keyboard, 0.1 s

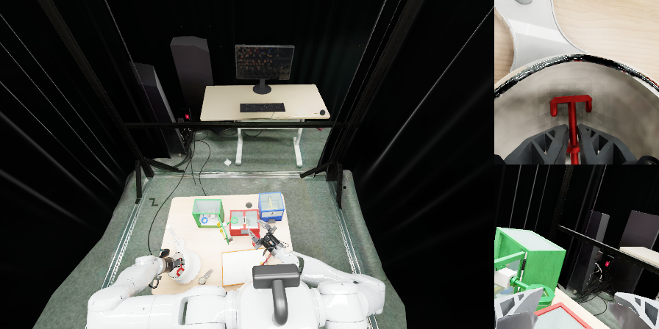R 25 1036 438, -67 2 75, 72 -25 65, 55. L -384 1222 302, 34 89 31, 93 -37 5, 6. Camera 1274, -1 77 64, 100 1 0

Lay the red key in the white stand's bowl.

L> f2 x6
